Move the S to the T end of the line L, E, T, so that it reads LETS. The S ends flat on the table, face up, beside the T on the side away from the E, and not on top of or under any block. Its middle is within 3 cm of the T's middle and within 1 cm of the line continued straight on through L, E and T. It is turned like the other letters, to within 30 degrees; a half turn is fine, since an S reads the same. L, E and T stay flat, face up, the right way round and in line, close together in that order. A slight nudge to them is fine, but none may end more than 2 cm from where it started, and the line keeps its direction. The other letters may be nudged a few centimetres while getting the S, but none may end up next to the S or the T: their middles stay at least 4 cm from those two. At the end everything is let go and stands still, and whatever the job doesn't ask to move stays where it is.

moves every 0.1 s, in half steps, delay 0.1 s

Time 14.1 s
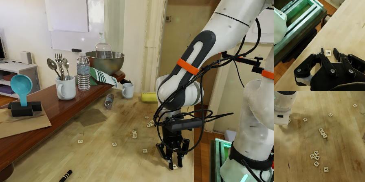C522 R545627371515589456406499466038e596471376

R501510498
R501512498
R500500500
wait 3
R500500500500500500462
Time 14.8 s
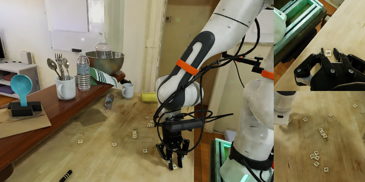C522 R545627371515589456406499466038e596471376

R500500500500500500462
R502496501500500500464
R504496499500500500475
R504496499500500500484
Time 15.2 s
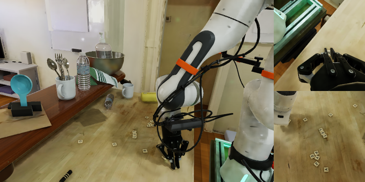C522 R544627371514589456406499467017e596471376

R504496499500500500484
R504496499500500500484
R504496499
R504496499
R504496499
R504496499
R504486499
R504474499
R499466510501502498490
R494462519501506498490
R471460558501516496490
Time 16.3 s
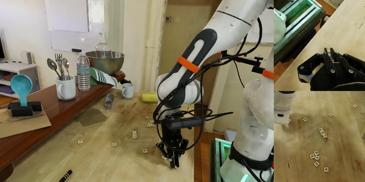C522 R543624371513589456406497467017e599471375

R448460591501526496490
R421462626499532496490
R406470647500534494490
R398482657499536491490
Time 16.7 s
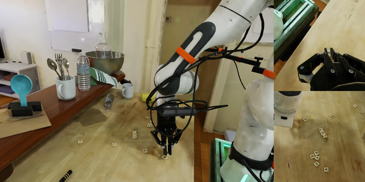C522 R535618383506589455403495478017e600470377

R395494660497534489490
R393506659495534488490
R393514661495532488490
R398520650495528488490
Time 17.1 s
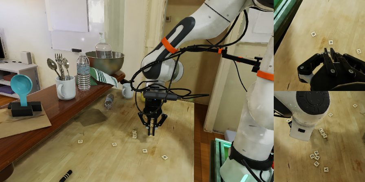C522 R520613406496589455400494497017e591473384

R404524640495526488490
R421536611495518488490
R437546587495512490490
R460554553494506492490
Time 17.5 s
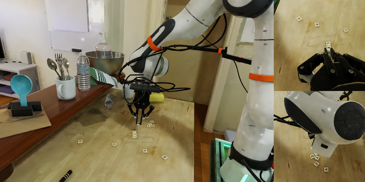C522 R507615425492590456400495508017e579478393

R476558528494504492490
R488546513494504494490
R489534507495504496490
R490522505497504497490
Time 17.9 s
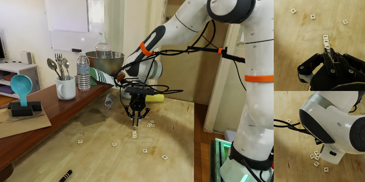C522 R504621429494589455400498509017e573482398

R490514505
R490512505
R492512506
R492512504
R492512504
R492512504
R492512504
R492512504
R492512504
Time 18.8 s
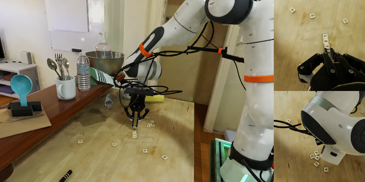C522 R504622430495589455400499510017e572483399

R495508503
R496506501
hold
hold
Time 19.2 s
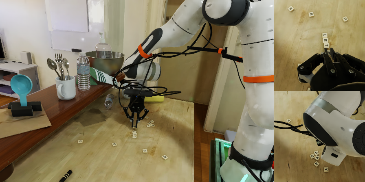C522 R503623430495589455401499510017e570484400

hold
hold
hold
hold
hold
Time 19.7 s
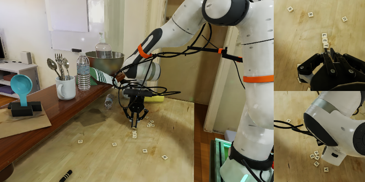C522 R503623430495589455401499511017e570484400

R501502496
R500504494498498499490
R500508494
R499512496
R501514498
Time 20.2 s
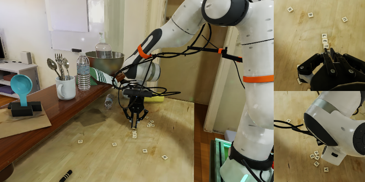C522 R503624429495589454401500511017e570485400

R500514500
R499512502
R499512502
R499512502
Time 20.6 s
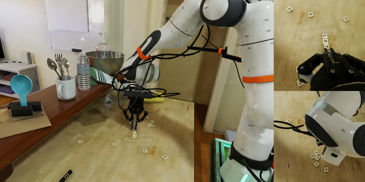C522 R503626429496588453401501511017e569486401

R499512504
R499512504
R498512506
R499514504
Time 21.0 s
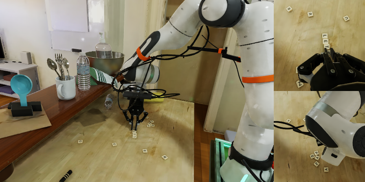C522 R503626429495588453401501512017e568486401

R499518504
R499520504503496503490
R499522504503496503490
R500500500500500500490
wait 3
R500500500500500500514
R500500500500500500513
R500500500500500500513
R500500500500500500505
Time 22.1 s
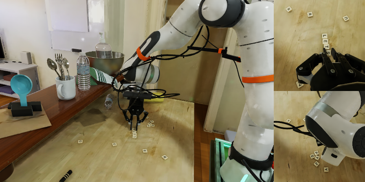C522 R503626429495588453401501512027e568486401

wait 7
R502486501
R502470501
R501440503500500500540
R505412506502500501540
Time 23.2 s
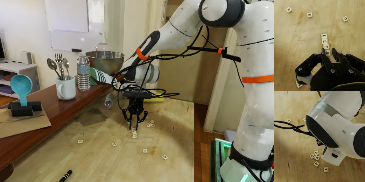C522 R502625429495588452401501512031e569486401

R509394511502498501540
R516386516504498501540
R521406515504498499537
R523428514504498499527
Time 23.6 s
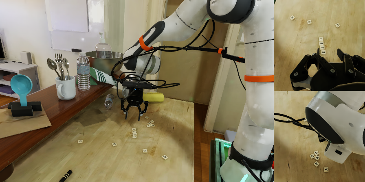C522 R500612430493587451401499513066e574482398

R524458510505496497518
R523480505504496495508
R522492503504496495500
R520496502504498495500
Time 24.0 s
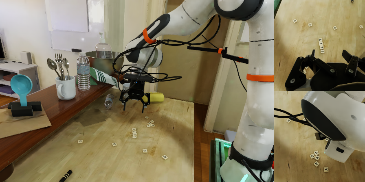C522 R501606431491587452401497513089e577480396

R520496504504498495500
R520496504504498495500
R520496504504496495500
R520496504504496495500
R520496504504496495500
R520496504504496495500
R519496506504496495500
R515496505
R510494503
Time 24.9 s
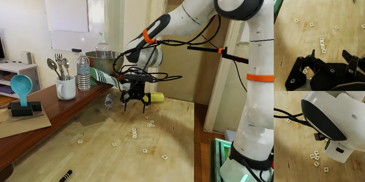C522 R502606432493587452401499512089e577480396

R508494500
R506494500
R506494500
R506496500
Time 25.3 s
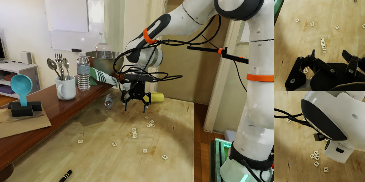C522 R502606432494588452401500511089e578479396

R504496499
R504496499
R504496499
R504498499
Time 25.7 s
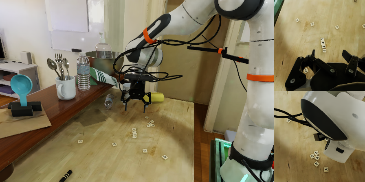C522 R503605432494588452401500511089e578479396

R504498499
R504498499
R504500499
R503500499
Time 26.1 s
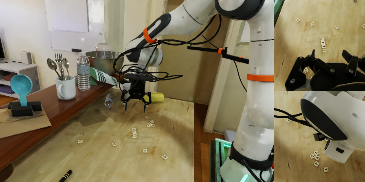C522 R503605432494588453401500511089e578479396

hold
hold
hold
hold
